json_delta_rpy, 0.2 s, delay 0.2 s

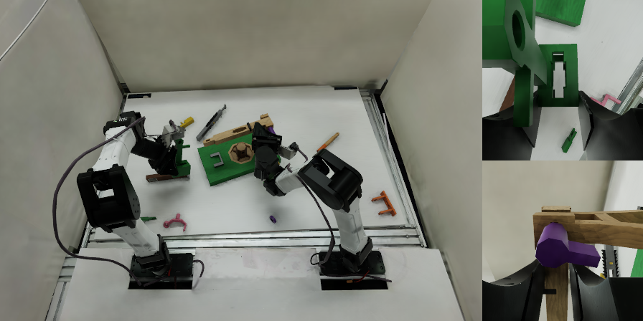R 442 -23 169, 99 -16 1, 1 -2 -100, 24. L 299 276 141, 15 -62 -77, -81 -53 26, 40. Camera -191 23 964, 53 2 -85, -1 -100 -3

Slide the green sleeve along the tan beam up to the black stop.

{"right": {"grip": 0.00}, "left": {"position": {"x": 9.7, "y": -4.1, "z": 2.8}, "rotation": {"roll": -2.8, "pitch": -5.2, "yaw": -1.2}, "grip": 0.00}}
